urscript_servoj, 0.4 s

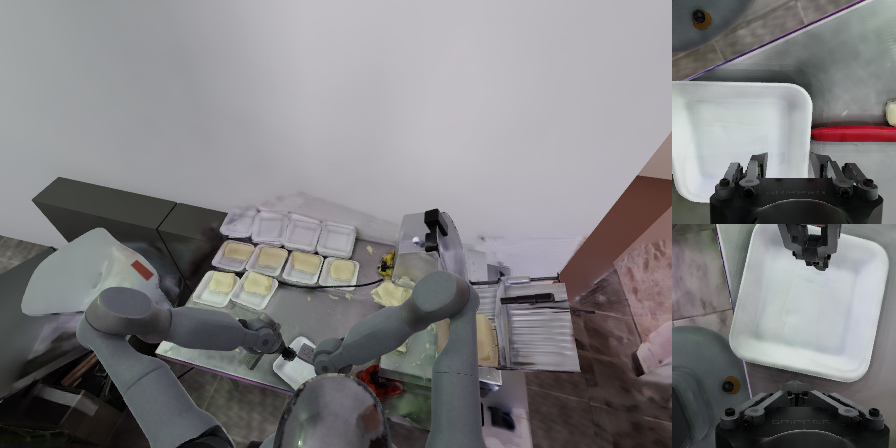R joints -144 -89 78 110 129 -32 33, 311 47 31, 11 8 -99, 92 -37 8, 0. L joints 139 40 -63 -118 63 -22 26, 392 169 37, 22 -20 -96, 56 83 -4, 46. Camera -71 0 1248, 66 4 -75, 8 -100 2
servoj([-2.5156, -1.5543, 1.3574, 1.9181, 2.2583, -0.5526, 0.5754]) # right
rq_move(255) # right
servoj([2.4268, 0.7053, -1.1017, -2.0650, 1.1005, -0.3782, 0.4508]) # left
rq_move(141) # left

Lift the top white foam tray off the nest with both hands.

servoj([-2.5536, -1.5537, 1.3729, 1.8856, 2.2407, -0.5732, 0.5856]) # right
servoj([2.4538, 0.7249, -1.1077, -2.0617, 1.0984, -0.3551, 0.4659]) # left
